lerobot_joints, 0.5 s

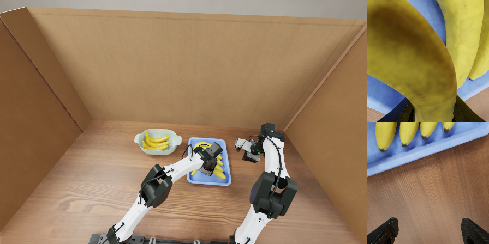R joints -18 114 106 -71 -15 -90, 413 -349 181, 26 17 -95, 92 -33 20, 58. L joints -48 138 120 -50 4 -111, 368 -172 79, 21 -33 -92, 85 -41 34, 32. Camera -49 -19 901, 69 3 -72, 6 -100 2
{"right_j1.pos": -18.2, "right_j2.pos": 113.7, "right_j3.pos": 106.3, "right_j4.pos": -71.2, "right_j5.pos": -14.7, "right_j6.pos": -89.6, "right_grip.pos": 63, "left_j1.pos": -48.4, "left_j2.pos": 137.8, "left_j3.pos": 120.1, "left_j4.pos": -49.9, "left_j5.pos": 3.9, "left_j6.pos": -110.9, "left_grip.pos": 35}

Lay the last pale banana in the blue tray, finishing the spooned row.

{"right_j1.pos": -19.1, "right_j2.pos": 114.8, "right_j3.pos": 108.6, "right_j4.pos": -73.5, "right_j5.pos": -14.9, "right_j6.pos": -90.7, "right_grip.pos": 63, "left_j1.pos": -49.2, "left_j2.pos": 139.8, "left_j3.pos": 124.2, "left_j4.pos": -49.6, "left_j5.pos": 1.4, "left_j6.pos": -112.7, "left_grip.pos": 0}
